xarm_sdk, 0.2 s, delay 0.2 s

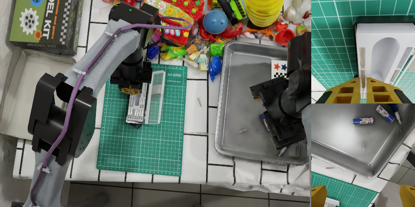R 286 -237 179, -1 0 -100, -90 -44 1, 78. L 353 71 35, -34 0 -94, 1 -100 0, 2. Camera 143 -13 849, 21 2 -98, 10 -99 0
right.set_servo_cartesian([285.7, -237.5, 179.3, 179.5, 0.5, -64.0])
right.set_gripper_position(714)
left.set_servo_cartesian([352.8, 71.1, 35.1, -179.9, 20.2, 0.4])
left.set_gripper_position(20)

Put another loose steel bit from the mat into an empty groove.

right.set_servo_cartesian([285.9, -237.4, 179.1, 179.6, 0.5, -63.9])
right.set_gripper_position(715)
left.set_servo_cartesian([352.7, 71.5, 34.9, -179.9, 20.2, 0.4])
left.set_gripper_position(157)
